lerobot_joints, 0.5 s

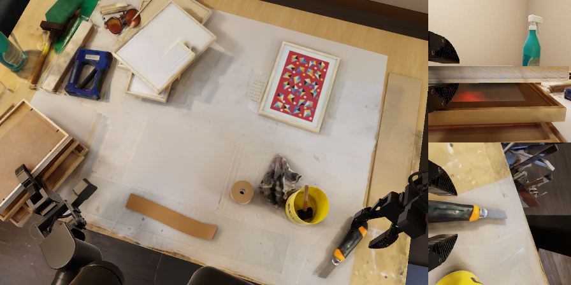R joints -72 -62 94 -70 -30 -59 104, 300 -343 87, -56 26 -79, 41 91 0, 54. L joints 51 20 20 -133 -43 58 12, 195 637 102, 49 85 -17, -6 -16 -98, 24. Camera 167 52 1007, 29 9 -95, 29 -96 0
{"right_j1.pos": -72.1, "right_j2.pos": -62.5, "right_j3.pos": 93.6, "right_j4.pos": -70.3, "right_j5.pos": -30.0, "right_j6.pos": -59.4, "right_j7.pos": 103.6, "right_grip.pos": 51, "left_j1.pos": 51.1, "left_j2.pos": 19.8, "left_j3.pos": 19.8, "left_j4.pos": -132.8, "left_j5.pos": -43.1, "left_j6.pos": 58.3, "left_j7.pos": 11.9, "left_grip.pos": 23}

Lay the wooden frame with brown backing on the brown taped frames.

{"right_j1.pos": -72.1, "right_j2.pos": -62.5, "right_j3.pos": 93.6, "right_j4.pos": -70.3, "right_j5.pos": -30.0, "right_j6.pos": -59.4, "right_j7.pos": 103.6, "right_grip.pos": 52, "left_j1.pos": 56.2, "left_j2.pos": 26.4, "left_j3.pos": 29.4, "left_j4.pos": -142.8, "left_j5.pos": -34.0, "left_j6.pos": 65.2, "left_j7.pos": -11.3, "left_grip.pos": 34}
